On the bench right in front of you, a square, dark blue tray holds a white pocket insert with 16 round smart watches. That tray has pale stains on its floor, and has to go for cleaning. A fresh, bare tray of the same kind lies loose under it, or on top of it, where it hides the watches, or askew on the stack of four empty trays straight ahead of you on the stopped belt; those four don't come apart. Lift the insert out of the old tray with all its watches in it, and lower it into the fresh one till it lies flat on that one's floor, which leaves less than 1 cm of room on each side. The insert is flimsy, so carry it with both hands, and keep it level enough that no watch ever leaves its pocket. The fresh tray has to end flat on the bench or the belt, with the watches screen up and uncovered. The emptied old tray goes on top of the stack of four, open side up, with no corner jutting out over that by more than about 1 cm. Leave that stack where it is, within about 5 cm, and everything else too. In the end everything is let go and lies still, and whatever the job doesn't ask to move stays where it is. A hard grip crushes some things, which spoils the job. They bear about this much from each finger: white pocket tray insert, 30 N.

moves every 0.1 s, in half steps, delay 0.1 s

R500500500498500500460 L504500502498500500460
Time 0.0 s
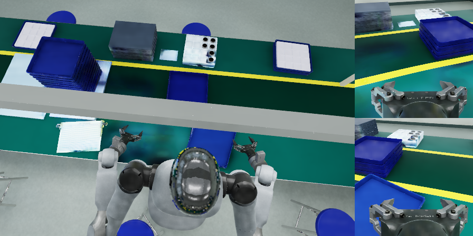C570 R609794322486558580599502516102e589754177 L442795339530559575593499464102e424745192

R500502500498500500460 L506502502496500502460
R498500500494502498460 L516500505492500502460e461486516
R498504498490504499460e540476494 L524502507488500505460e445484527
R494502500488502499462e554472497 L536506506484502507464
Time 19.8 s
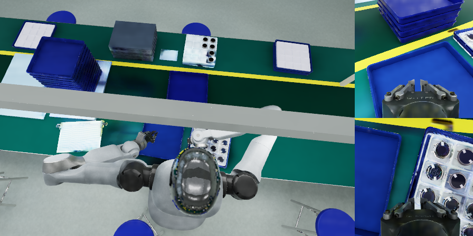C570 R539821316495599510600504508013e624705317 L479819339548569555576498435013e377716261

R590498459498462502500e576442434 L595506511513546489500
R590498459502460502500e576444424 L593506517508546494500
R588498465506460504500 L591506517504546498500
R580500457506462506500 L583504519502540504500
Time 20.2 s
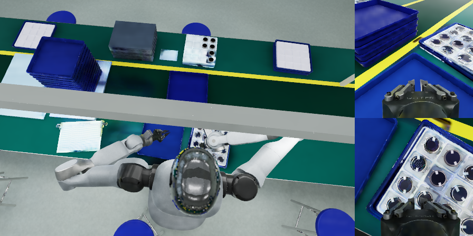C570 R556821311489599511592506539013e640697302 L501819339570562536548498412013e382736260

R574500462508464506500 L577504516498536508500
R564500464506466506500 L571502514497534510500
R556498469506468508500 L561502515499532514500
R551498475508470508500e529462406 L557502513499528516500
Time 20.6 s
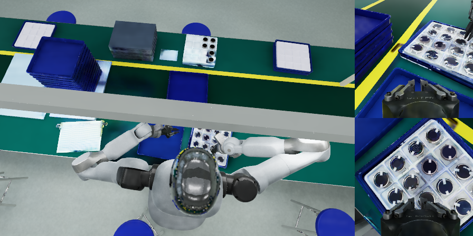C570 R567821306481597514579506562013e651692282 L515820340572567518526498403013e391750271

R547500475508474508500e516454425 L555502513499526516500
R545500479510474507500 L549504511499524518500
R545500483509476510500 L543504512501522520500
R539500486509476510500e496456464 L541504510501520518500
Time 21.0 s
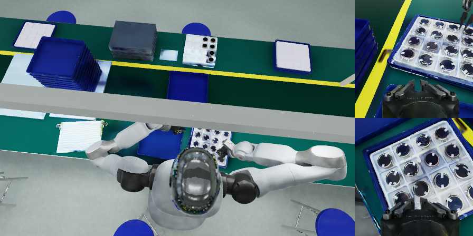C570 R576820301469594516560506580013e655683266 L528820341564577502504499400013e402753294

R541502490508478508500e487450491 L537504510501520520500
R541504484506474508500 L527512515503520526500e549360668
R541506486509472510500 L529512516506520528500
R543510488509474510500 L531516516507520526500
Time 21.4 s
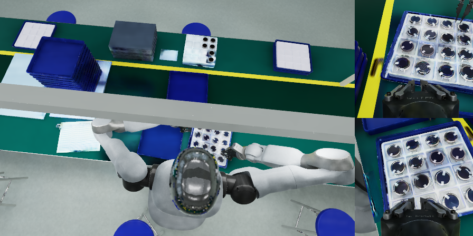C570 R583820299459590515541503591013e654676263 L537820340552585493489498401013e413734322

R541514486509476510500 L529520516507520526500
R534516490506480508500 L521520515505516522500e594424569
R528516490504484508500 L517516519507512516500
R514512495502492506500 L507514518505504510500
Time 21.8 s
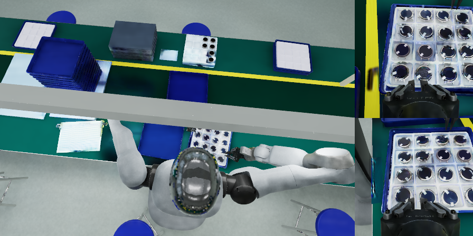C570 R589823297450586513525500597013e653675263 L543823341538592490477499403013e430718338

R508510496 L501510512e531464516
R498504498 L497506512e517468511
L497504512
L498502508
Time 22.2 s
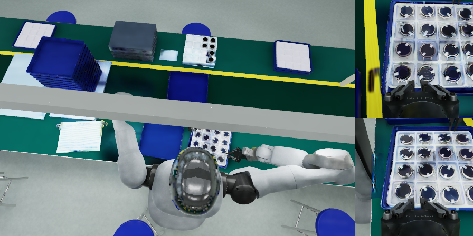C570 R591824297450586512524500597013e654677262 L543824341536593490476499403013e435713341

L500500508
L500500508
L500500506
L498500506
hold
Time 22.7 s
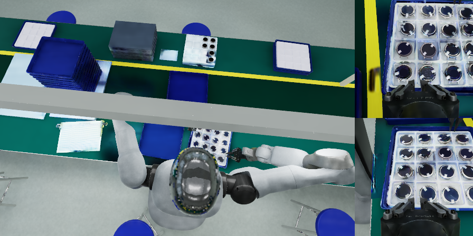C570 R590824297450586512525500597013e654677262 L543824342536593490477499403013e435713341

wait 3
R498502496 L502504500
R498504492 L504506500
R498504492 L506506498e523472509
R500508496 L504508496e527464513
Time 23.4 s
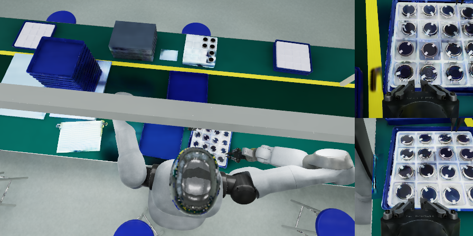C570 R590824296449585513525500597013e654678262 L544825342537592490477499403013e436712342

R500512498 L498510504
R504510502 L496510502
R504510502 L500510498e522476507
R506512502 L502514496e529470508
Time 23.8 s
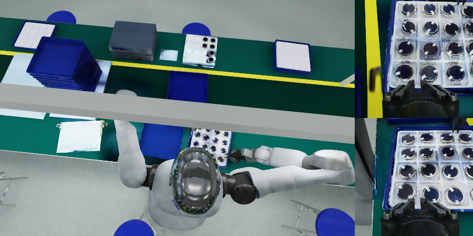C570 R589826296449585512525501597013e655680262 L544827342537592490477499403013e440708343

R504510502 L498510502
R506512502 L498510502
R504514502 L500510500e522482505
R504512502 L500510498e528474506
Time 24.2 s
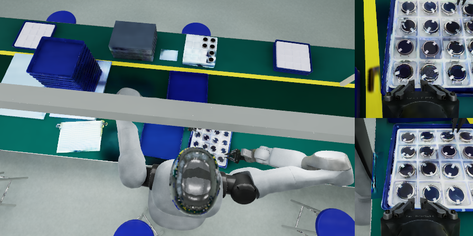C570 R589828296449585512525501597013e656682261 L544829342537592490477499403013e443704344

R504506502500500498492 L498506502502502502492
R506502502500500498492 L500502502502502502492
R504502502
R504502498 Le508490502
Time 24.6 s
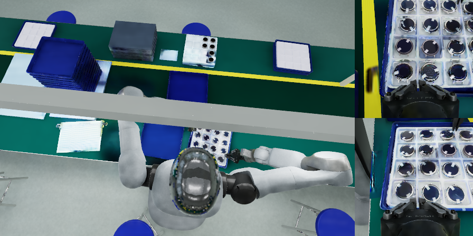C570 R589829296449585513525500597006e656683261 L544830342536593491476500403006e446702345

R504502498 Le508490502
R504502500
R504502500500500500505 L500500500500500500506
R504502500
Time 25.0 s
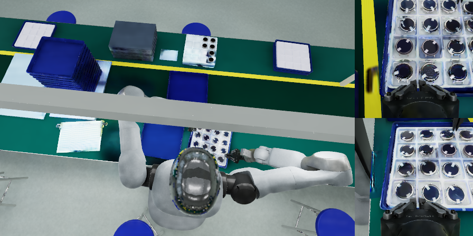C570 R589829296449585513525500597006e656683261 L544830342536593491476500403006e447701345

hold
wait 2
R500496500 L498496500
R498490500 L494490500
R494470500 L494470502
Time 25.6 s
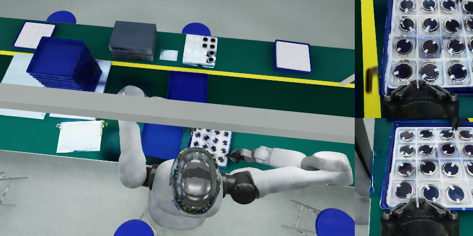C570 R590828296450586512525501597006e655681261 L544829342536593490476499403006e447699345

R490452503 L492454506e496450494
R488446503 L492446508e496440494
R488446501 L490448507
R468462502 L468468506
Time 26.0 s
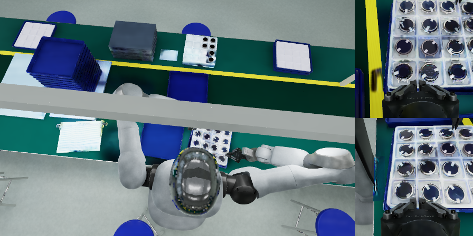C570 R589819296450586513525501597006e653673263 L543819342536593490476499403006e444691343

R448478505500498500500 L448482509
R416488509 L416496511500496500500e445468479
R396494510500496502500e526562491 L396500512e430468470
R378494511500496504500e528584496 L381502513
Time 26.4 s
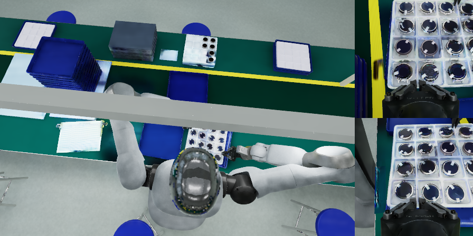C570 R576817299451586512524500597006e653676266 L529817343537592490477499403006e434685339

R376494511500496504500 L379502515500496504500
R374492511500496504500 L377502517
R374494507500494504500 L379502515502496502500e401502441
R372494503500494504500e459552624 L377500513e398510434
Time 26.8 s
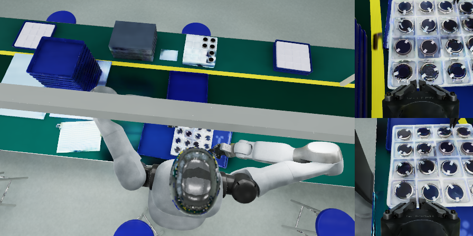C570 R556817302451586512524500597006e653688274 L508817346537593491478499402006e419682331

R374496501498494502500e447556623 L380500511500496500500
R374494503498494502500 L383500515
R374494505500492504500 L381500517500494502500
R376494509500494504500 L383500519500494502500e428522422
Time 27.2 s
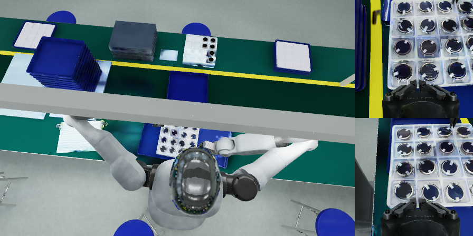C570 R529817305450586511521500598006e639699302 L480817347537593491480499402006e400684315

R380494509e394524606 L385500520e429530420
R398498508500496502500e395508592 L405506519
R418504509502494502500 L423508518502496500500
R446510505 L451514511
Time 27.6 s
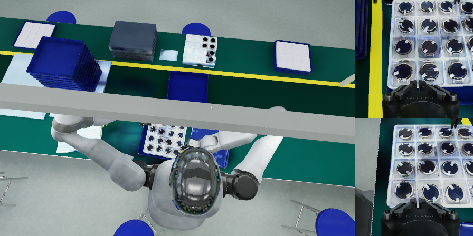C570 R510818307450586509519500598006e622704319 L460818349537593492481499402006e390687304

R468514500e448490533 L470520508
R486510497e453476527 L488516505
R496506498 L494512502
L498506504
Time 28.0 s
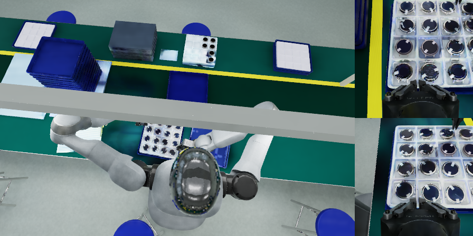C570 R506821307449586509518500598006e614704324 L457821350537593492482499402006e389689302

R496496498 L498502504e496508496
R496496496 L498500504e496506494
R496496496
R494494496
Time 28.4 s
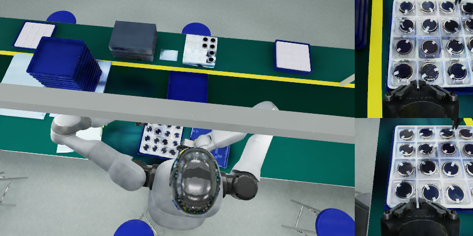C570 R506821308450586509519500598006e614703324 L457821350537593492482499402006e389689302

R494494496
R496496496
R496496496
R498496496
R498498498
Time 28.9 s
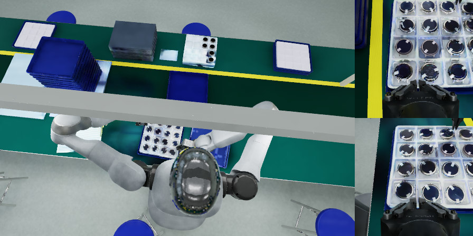C570 R506821307449586509519500598006e613703325 L457821350537593492482499402006e389689302

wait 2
R498502498 L498504498
R498504498500498500500 L496508498500498500500
R500508500 L496512498
R500512500e480490509 L498512500
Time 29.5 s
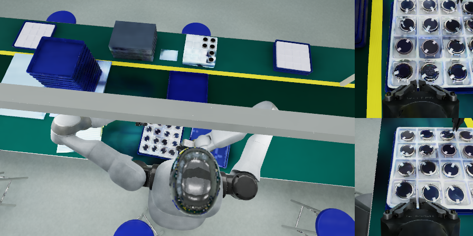C570 R505821307449585509518500598006e612703325 L456823350537593493483499401006e389690303

R502516500e477490511 L500512500
R504516502 L502510502
R504516502 L502510502
R504516502 L502510500
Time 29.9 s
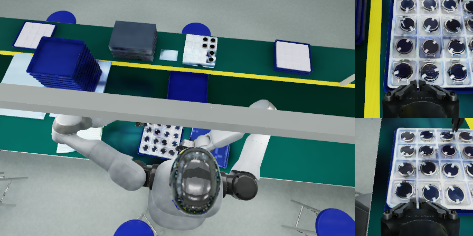C570 R505823307448585509518500598006e610703326 L456825350537593493483499401006e389690304

R504516500 L502510500
R504516502 L502512500
R504516502e486500507 L502512500
R504516502e484500507 L502510502
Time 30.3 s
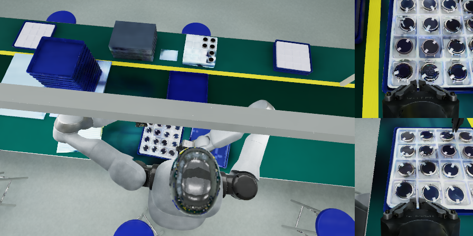C570 R505825307448585509518501598006e609704327 L456827350537593493483499401006e390691305

R504516502 L504510502
R504516502 L504510502
R504512500 L502506500
R504506500
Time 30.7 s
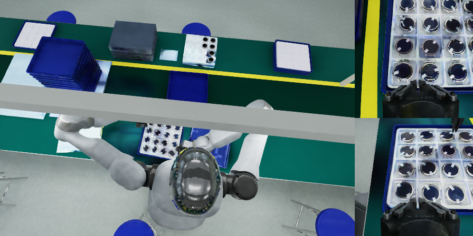C570 R505828307449585509518500598006e607705327 L456829350537593493483499401006e391692306

R504504500
R504504500
R504504500
R502504500
R502504500
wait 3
R502500500500500500514 L500500500500500500514
R502500500500500500507 L500498500500500500508
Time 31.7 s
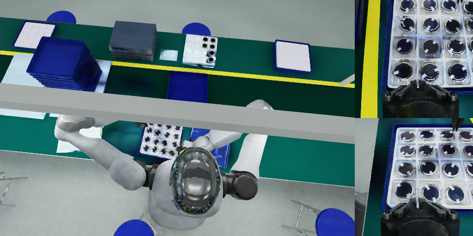C570 R505828307449585509518500598007e607705328 L456829350537593493483499401007e391692307

R500496502 L502496496
R498492504 L504494496
R500484504500502500500 L506486494
R502478506500504500500 L508478494500498500500
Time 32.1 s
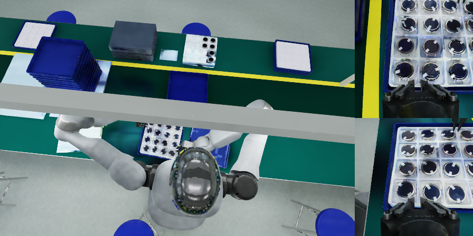C570 R506827306449586508518501598013e609704327 L456828351537593493483500401014e390691305

R514472507500514498511 L518472491500492500511
R526468507498522498511 L527470488500488500511
R540472502494534498508 L545472483498482498507
R552478505492544496500e541490478 L555476481498478498500
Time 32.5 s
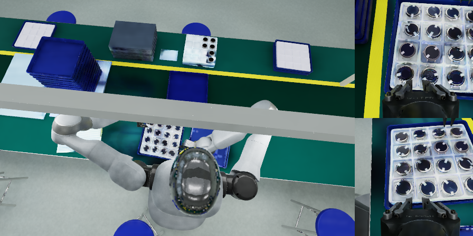C570 R512823308453587515534503594023e614702324 L460823350536593497494499400024e388691302

R562484503490548495500e541494476 L563484476500474498500e489518487
R572490504492550492500 L571488474500470498500e492522492
R576494504492554494500 L574496468498468498500
R578496500490554495500 L576496470498468498500
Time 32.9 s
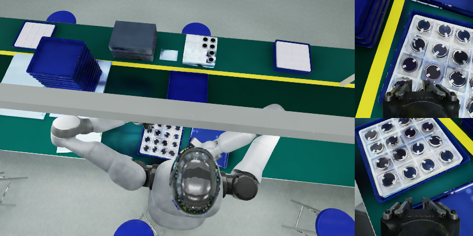C570 R527821309465591524567506574023e624702318 L472821348535593507518500402024e388694302

R582498501490552495500e544492463 L578498466496468500500
R580498504492552494500e542486464 L580496465498468500500
R586498505492550494500 L580496465498468498500
R586496505492546494500 L580498463498466498500
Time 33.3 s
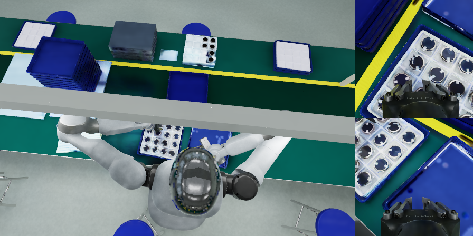C570 R544821308479594527590508544023e634702309 L486821344532593516544500410024e393698310

R595496509494546494500 L582498465498464500500e558514575
R595496509494546494500 L588496463498464498500e573516584
R605498506492546494500e557472417 L590496465498460500500
R609498510494544494500e557472401 L596498463498456500500
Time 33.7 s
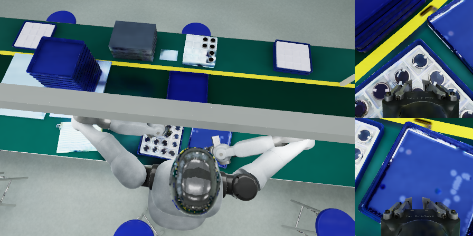C570 R561821308490596526599506516023e645700295 L500821340526594523567500426024e404702322

R619498513496542494500 L604498462498454500500
R627500513496540494500 L604500460498452498500e624592563
R617504514496534496500 L596504469500454498500e619592545
R605508512498528496500 L586510469498458498500
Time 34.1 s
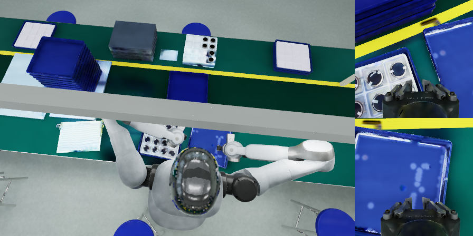C570 R587821309501598522599502485023e656696271 L521821332514594531591500458024e429717338

R583510511500520496500 L567512480498470500500
R561510511500514498500 L547512487498478500500
R535508508500508498500 L524510495500486500500e551490513
R518506507 L512508495e535472514
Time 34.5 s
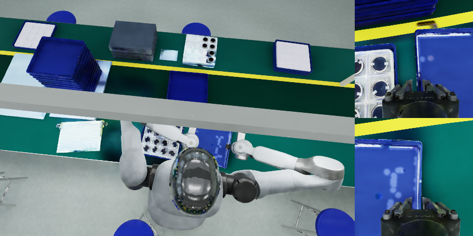C570 R599823310505598520597500475023e659697257 L532824329508594532597500475024e445726341

R508504506 L502502504
R506502504
R504500504
R504500504
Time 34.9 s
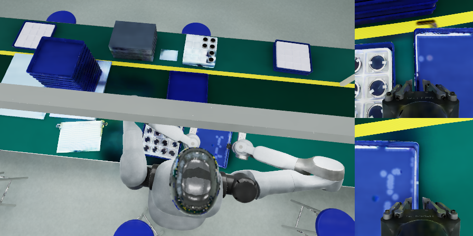C570 R600824310505598520597500475023e659697257 L532824329508594533597500475024e449723343

R504500504
R504500504
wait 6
R500504504 L498504502
R500510506 L496510506
R500526504 L496526506
R500540500 L496542504e514502501
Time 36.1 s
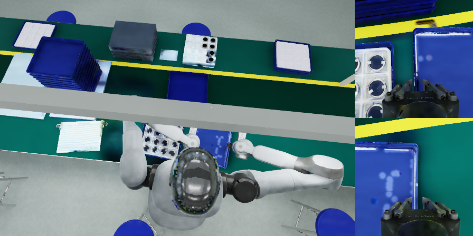C570 R600826311505598521597500474023e659697260 L532826330509594533597500475024e449723343

R502534496 L496536500e516496503
R502520496 L496520506
R498508500500500500476 L498508506500498500476
R498504500500500500476 L500504502500498500476
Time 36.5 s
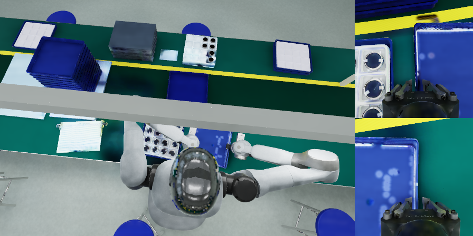C570 R601831311505598520597500475019e658697265 L532831330508594532597500475019e451723343

R498500500500498500486 L500502500500498500486
R494500500500498502494 L504500500500500498495e508488504
R496494500500500502494 L504494500500500498495e508482506
R496488500500500502494 L504488500500500500495
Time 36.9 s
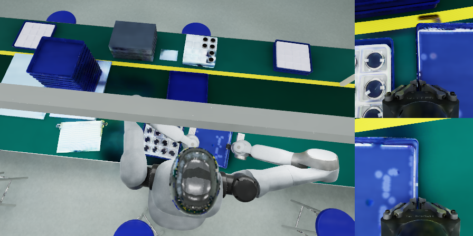C570 R601831311506598520597500475006e658697263 L531831330508594532597500476006e451721344

R494460500 L504462500
R494438498 L502440500
R492408502 L502410504
R492390500 L502390504
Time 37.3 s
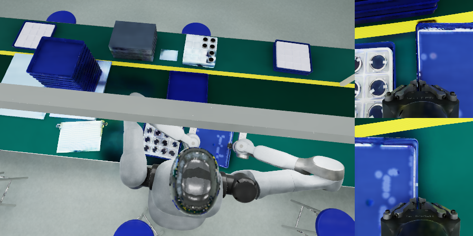C570 R601819310506598519597499475006e659699251 L531820329507595531597500476006e450715344

R491390511 L501390512
R489398519 L499400516
R480424545504498502494 L488426539
R474448568504496500494 L479450559502498498495e449452489
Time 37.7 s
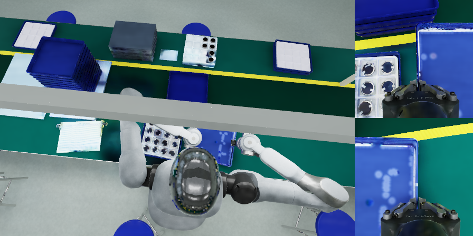C570 R600802312505598519597500474006e659702239 L530802331507595532597501476006e445705344

R465472598502492498494 L471476584502494498495e437466481
R459488620502492500494 L462490606502494498495
R453496631502492500494 L456498617500494498495
R449498635502492500494 L455498621502492498495
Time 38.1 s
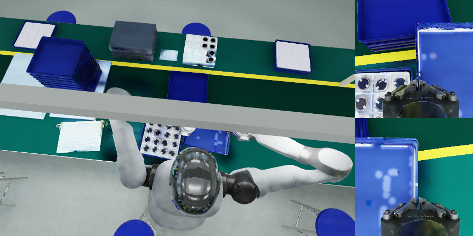C570 R593797332504598520597500477006e654684267 L523798349507594532598500478006e433699341

R448498639502492500494 L453500623502492500495
R448498639502492500494e440504615 L451498623502492500495e457520480
R446496639502492500494e442520603 L451498625502492500495e463526482
R446498637500494502494 L451500623500492498495
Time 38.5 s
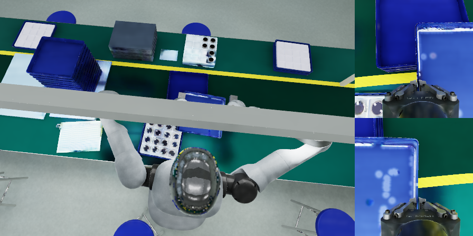C570 R583797362504598520599499483006e640679296 L511798375505594533598501483006e422700336

R444498637502494502494 L449500625500492498495
R444496639502494502494 L447498625500490500495
R444496637500494502494e426542580 L449498623502490500495e502524502
R444496637502494502494e424554574 L449496625502492500495e508526504
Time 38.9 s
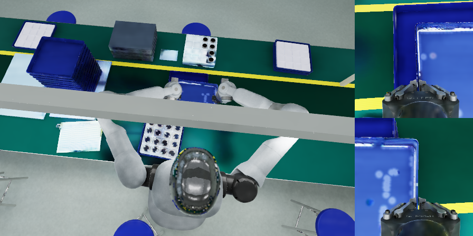C570 R573797390504598520599499488006e625683313 L501797400504594533599501487006e421702335

R446504617 L454506605500492500495
R454506601500496502494 L459508590500492500495
R468510566 L473514560
R476514539e475542519 L482516539
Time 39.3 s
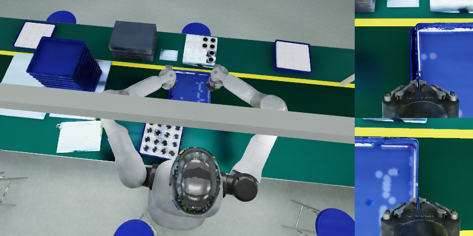C570 R566798410503598521600499490006e613691324 L494799417503594533600500491006e423705336

R485514515e496538506 L493516516
R486512503 L494512506
R490504501 L498506502e504486502
R490500501 Le504484502
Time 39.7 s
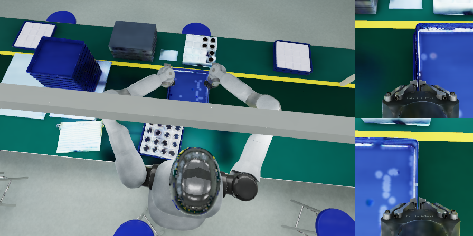C570 R565801411503598520600499490006e611696325 L493801419503594533600500491006e424706337

R490498501
R490498499
R490498499
R492498498
R492498498
R492498498
R492502500 L498504500
R490506503500498502494 L498508498
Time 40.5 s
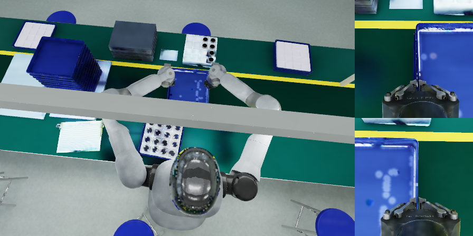C570 R565800412502598521600500490006e611696326 L493801419502594533600500491006e425704337

R492510500 L500512498
R496512500 L502514498
R496508500 L502510498e504488502
R496506500 L502506498e506482504
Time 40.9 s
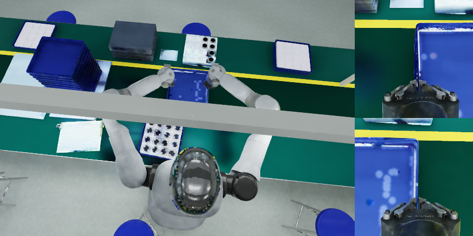C570 R564802412502598521600500491006e610697326 L492803420502594533600500491006e425704338

R496504500500498500518e504512500 L502506498500498500519
R496502498500498500518e504512500 L502504498500498500519
R500500498500500500515 L504500496500500498515
R510500499500502498505 L498496496500500500505
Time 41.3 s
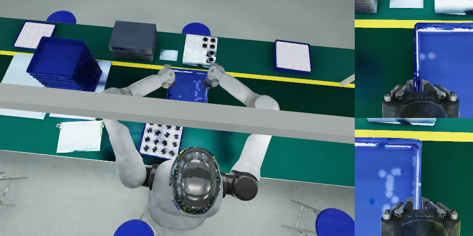C570 R562802412501598521600501492022e610698326 L493803419503594533600500492023e426702338

R512490499 L498488498e500482500
R510480501 L500478500e502476500
R514470501500500498516 L494466504500500500516
R520464499500500498516 L488462503500500500516
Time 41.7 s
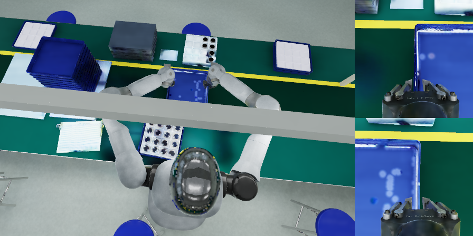C570 R563799411500598520600502491028e610693325 L492800419502594533600500492029e424699337

R540460502502498496512 L470460504502500500511
R550462497 L458460504
R568468498502500494500e505438480 L450468505
R562476495 L452474507
